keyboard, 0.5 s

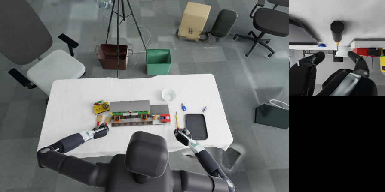R 272 1146 321, -4 47 88, -100 0 -4, 47, tips 17 7 127, 21 82 148, 6 39 86, -11 34 83, -29 33 81. L -266 1146 346, 17 59 79, 98 0 -21, 28, tips -35 9 128, -33 69 144, -11 34 85, 6 36 82, 22 39 80. Camera 1197, 1 89 46, 100 -2 0

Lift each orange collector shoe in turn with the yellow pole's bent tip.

R> f35 w4 x1 L> z8
